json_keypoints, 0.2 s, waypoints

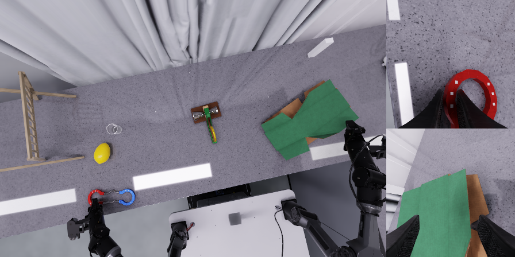R 354 -495 153, 70 -41 -58, -70 -29 -65, 71. L 236 634 20, 35 46 -82, 93 -24 27, 16. Camera 430 129 867, 8 -1 -100, -20 -98 0
{"right": {"points": [270.0, -445.6, 222.3, 386.5, -481.5, 182.2, 322.4, -508.0, 123.1]}, "left": {"points": [193.9, 579.1, 118.3, 253.1, 629.6, 25.3, 219.4, 638.5, 15.6]}}

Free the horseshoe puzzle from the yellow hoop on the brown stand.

{"right": {"points": [270.4, -445.2, 222.7, 387.3, -481.0, 183.2, 322.9, -507.4, 123.3]}, "left": {"points": [198.8, 587.4, 114.6, 254.5, 643.1, 23.5, 236.1, 647.9, 17.3]}}
